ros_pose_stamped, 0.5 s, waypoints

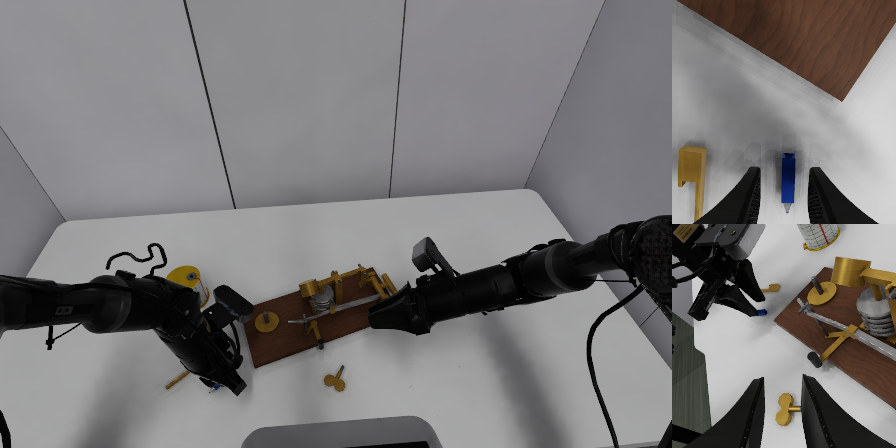R 295 -93 126, 8 90 -42, 81 -30 -50, 19. L 271 166 27, 8 -6 -99, -69 -73 -1, 25. Camera -36 -13 635, 73 -4 -69, -7 -100 -1
right_pose: {position: {x: 0.2946, y: -0.0934, z: 0.1256}, orientation: {x: -0.760, y: -0.366, z: -0.274, w: 0.462}}
right_gripper: {position: 0.0188}
left_pose: {position: {x: 0.2715, y: 0.1656, z: 0.0270}, orientation: {x: 0.928, y: -0.369, z: 0.051, w: 0.014}}
left_gripper: {position: 0.0252}

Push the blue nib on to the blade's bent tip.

right_pose: {position: {x: 0.2946, y: -0.0934, z: 0.1256}, orientation: {x: -0.760, y: -0.366, z: -0.273, w: 0.462}}
right_gripper: {position: 0.0182}
left_pose: {position: {x: 0.2677, y: 0.1678, z: 0.0110}, orientation: {x: 0.929, y: -0.367, z: 0.039, w: 0.010}}
left_gripper: {position: 0.0265}
